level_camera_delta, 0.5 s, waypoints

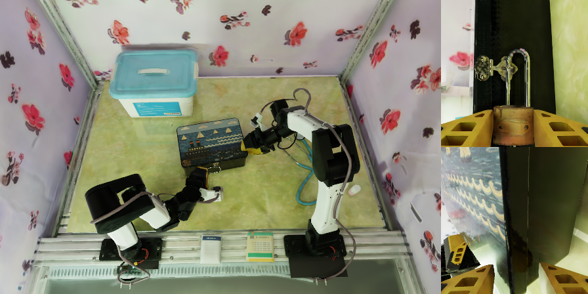R 95 880 486, -78 61 -16, 59 79 13, 34. L -57 901 400, 37 32 87, 5 93 -36, 29. Camera 960, 0 87 49, 100 0 0

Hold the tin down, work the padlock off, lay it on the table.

R490516477491495497499 L524482500504507490471
